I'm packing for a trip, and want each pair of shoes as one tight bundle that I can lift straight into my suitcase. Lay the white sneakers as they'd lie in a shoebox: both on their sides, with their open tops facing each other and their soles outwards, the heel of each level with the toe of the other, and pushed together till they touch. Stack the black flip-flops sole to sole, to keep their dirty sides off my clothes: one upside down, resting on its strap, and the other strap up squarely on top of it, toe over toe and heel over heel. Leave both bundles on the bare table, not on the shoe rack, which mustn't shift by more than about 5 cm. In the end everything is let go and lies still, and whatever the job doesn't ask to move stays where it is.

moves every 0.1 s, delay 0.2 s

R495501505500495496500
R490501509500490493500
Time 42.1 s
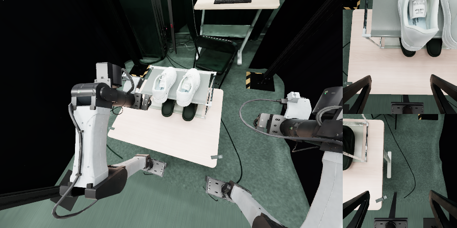C562 R580606286513589545597499475098 L448602322512587548597500475099

R483503515500484488500
R480503517500481485500
R479503519501480483500
R479501520502480482500
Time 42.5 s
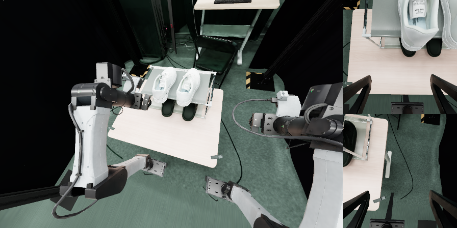C562 R575608290513588545599491488098 L448602322512587548597500475099

R478502521503481481500
R476503523503481481500
R473506524504482481500
R473507524505483481500
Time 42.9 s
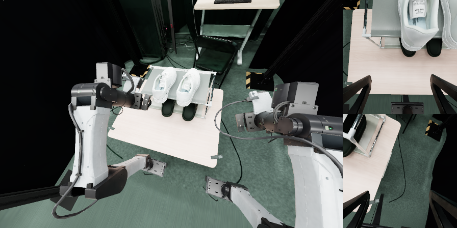C562 R566611296516586548596476511098 L448602322512587548597500475099

R481506519505488485500
R480506518506490486500
R477506519507490487500
R474508519507489487500
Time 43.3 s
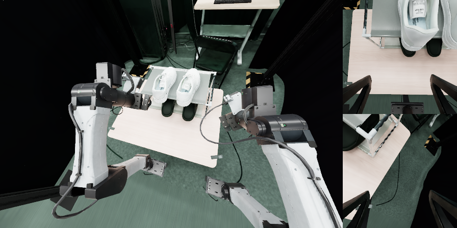C562 R555616303520582553587460528098 L448602322512587548597500475099

R472510518507489487500
R472511518507490487500
R469513518507490487500
R467515516507490487495
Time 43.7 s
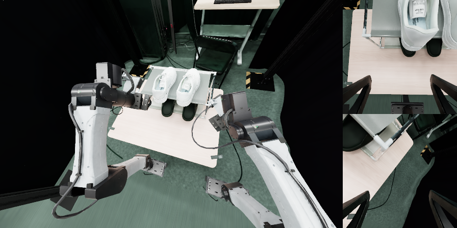C562 R544621307522577560577449538098 L448602322512587548597500475099

R467517514508491487495
R466517513508491487500
R477509511507495490500
R477509510507495491500
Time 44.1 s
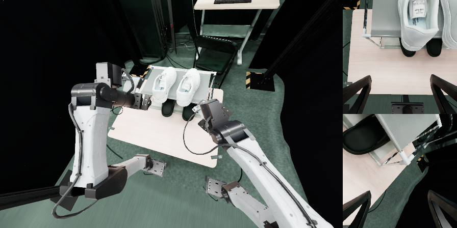C562 R534627309522573565566440545094 L448602322512587548597500475099

R474511508508495490500
R467516506507493489500
R464520505507493488500
R465519505508494489500
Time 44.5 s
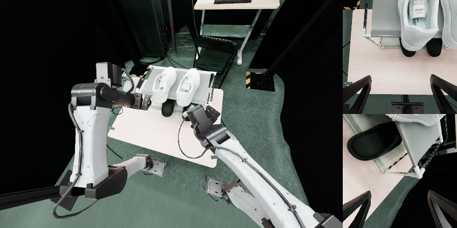C562 R524632310522567570556432547094 L448602322512587548597500475099

R468517504509494490500
R468517505510495490500
R467516506510495490500
R465517506510495490500
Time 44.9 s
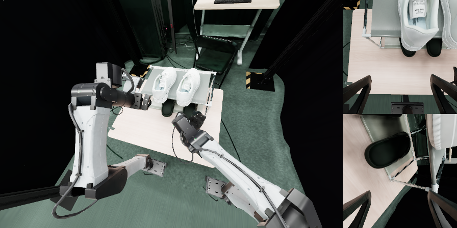C562 R511641310522561576542423549094 L448602322512587548597500475099

R475511505509497493500
R475510507509497493500
R473509510510497493500
R464513512510495491500
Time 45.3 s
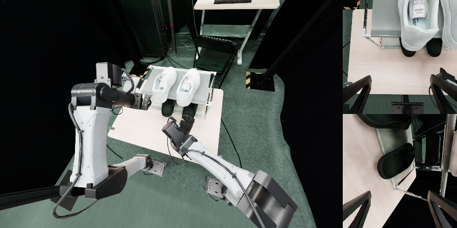C562 R502646311522555581534418547094 L448602322512587548597500475099

R472508510508496493500
R470502513510497494500
R467497517512497495500
R458500520512496494500
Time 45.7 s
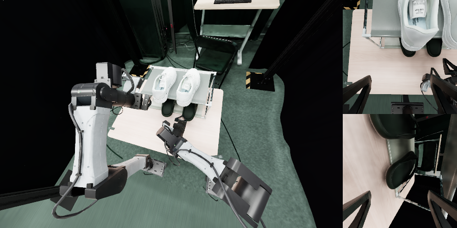C562 R493654313521550584523414545094 L448602322512587548597500475099

R467502514509496495500
R469502515509497495500
R469499516510497495500
R465501518510497495500
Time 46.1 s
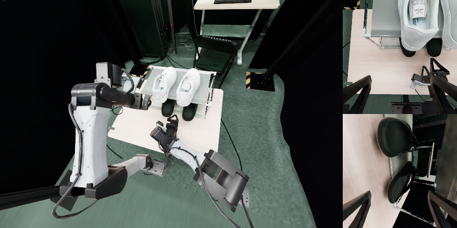C562 R482657318519541589515409539094 L448602322512587548597500475099

R473500512508498496500
R478499510507499496500
R481497509507499497500
R480498510506499497500
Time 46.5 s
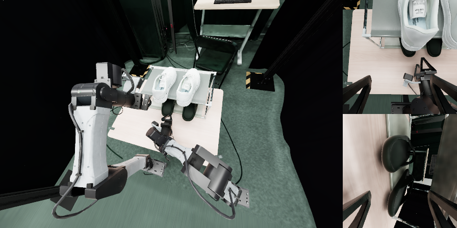C562 R474660321517536592509407535094 L448602322512587548597500475099

R483501507505499497500
R486500506505500498500
R488499505504500498500
R488499504504500499500
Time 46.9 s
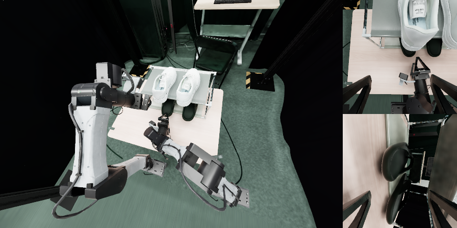C562 R470661323516532593506405532094 L448602322512587548597500475098

R488499504504500499500
R488501504504500499500
R489501503503500498500
R492500502503501499500
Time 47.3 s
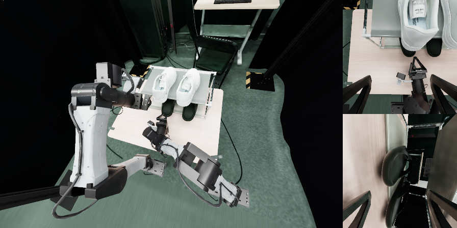C562 R466661325515530594504405530094 L448602322512587548597500475098

R495498501
R496498501
R497499501
R496499500
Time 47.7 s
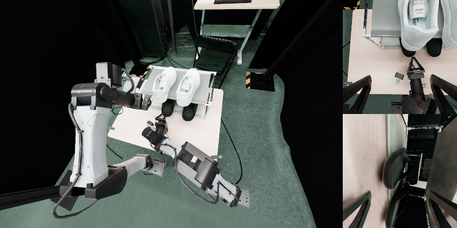C562 R466661325516529594504404529094 L448602322512587548597500475098

R497500500
hold
hold
hold
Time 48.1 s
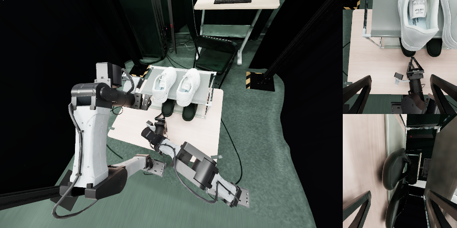C562 R465661325516528595504404527094 L448602322512587548597500475098

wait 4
R501503505
R502506509
R503509516
R503511521
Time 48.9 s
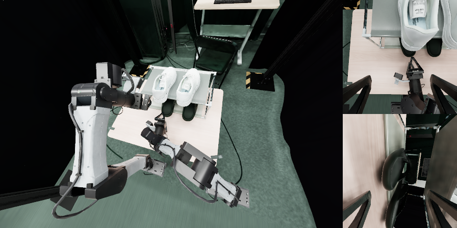C562 R464662326516527595504404527094 L448602322512587548597500475098

R505508526
R506505527
R503501519
R501500516499497501500
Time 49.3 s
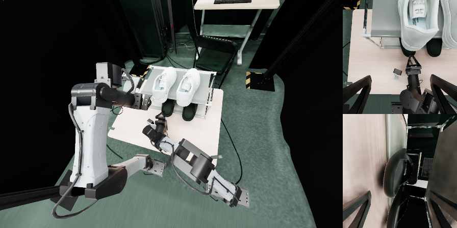C562 R466665332518527595503404527094 L448602322512587548597500475098

R500500514499497501500
R500501515499497501500
R502502514
R502503513
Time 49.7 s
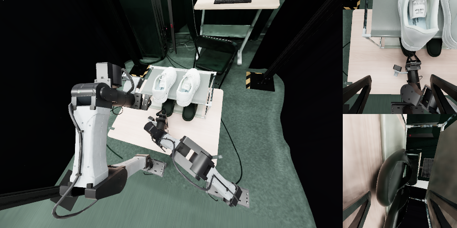C562 R466664336517527595503404526094 L448602322512587548597500475098

R501502512
R501502513
R501501513
R502502510
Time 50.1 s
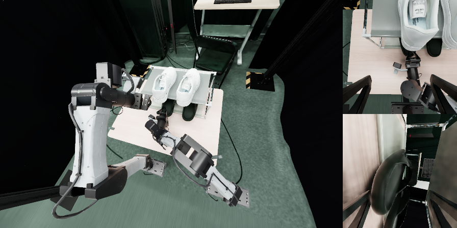C562 R466664339517527595503404526094 L448602322512587548597500475098

R501502507
R501502504
R500502503
R500502503
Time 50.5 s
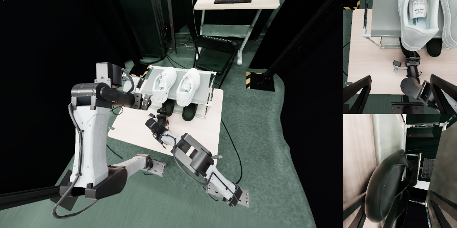C562 R467664340517527595503404527094 L448602322512587548597500475098

R501502503
R501502503
R501502503
R501501501
hold
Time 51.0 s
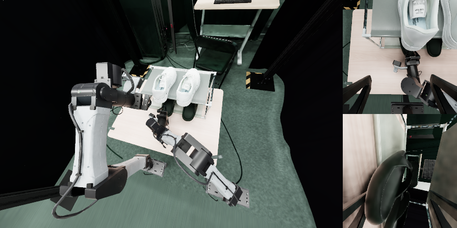C562 R467664341516528595504404527094 L448602322512587548597500475098

hold
hold
hold
R500501499500500499460
R500501499500500499460
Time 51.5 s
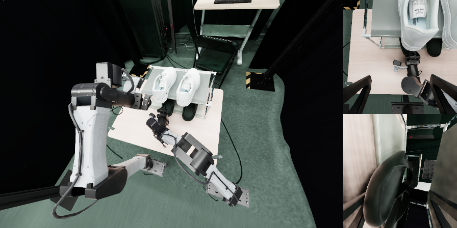C562 R467665341515528595504404527094 L448602322512587548597500475098

R500501499500500500460
R500500499500500500460
R500499499500500500460
R500499499500500500472
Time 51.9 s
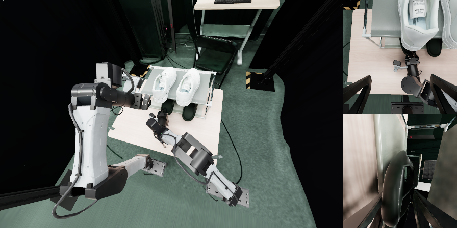C562 R467665341515528595503404528027 L448602322512587548597500475098

R501499500500501500479
R501499500500501500480
R501499500500501500480
R501495499502501500490
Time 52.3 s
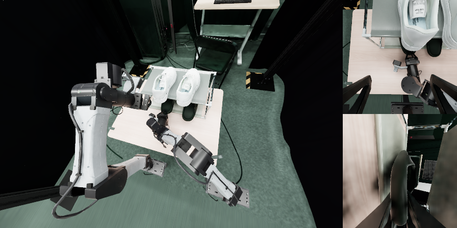C562 R467665341515528595503404528021 L448602322512587548597500475098

R501492498505501500490
R501485496509501499490
R501478495513502499490
R500470494516502499490
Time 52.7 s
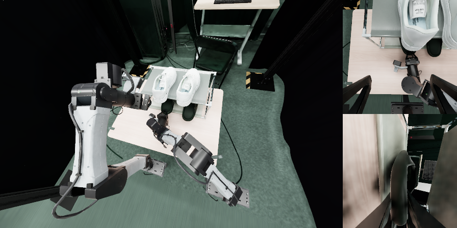C562 R467666341515527595502404527021 L448602322512587548597500475098

R497464493519502500490
R496470494515501501490
R498476497511501502490
R499484499507501502490
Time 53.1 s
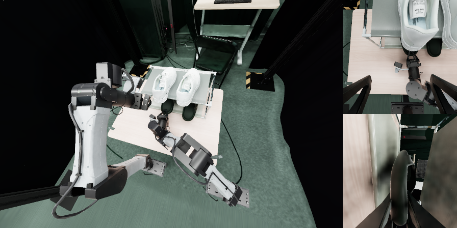C562 R467660339515514598498401514021 L448602322512587548597500475098

R500489499505502502490
R500492499504501502490
R500493499503501502490
R499495499
